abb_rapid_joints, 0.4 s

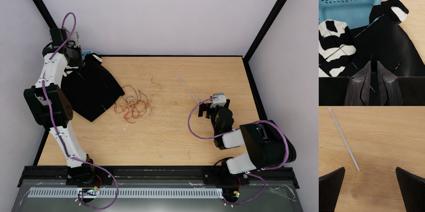R joints 11 88 9 66 7 -5, 345 -267 71, 98 5 -20, 7 -99 10, 89. L joints 12 119 110 -37 5 4, 532 402 171, 69 6 -72, 9 -100 1, 10. Camera -119 -3 849, 50 0 -86, 0 -100 0
T_ROB_R: MoveAbsJ [10.8,87.5,9.2,66.4,7.3,-4.8], vmax, fine, tool0;
T_ROB_R: g_MoveTo 88.7;
T_ROB_L: MoveAbsJ [11.8,119.3,109.7,-37.0,5.2,4.2], vmax, fine, tool0;
T_ROB_L: g_MoveTo 9.7;

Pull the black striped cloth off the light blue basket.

T_ROB_L: MoveAbsJ [14.1,109.0,113.7,-44.4,7.5,5.6], vmax, fine, tool0;
T_ROB_L: g_MoveTo 0.0;
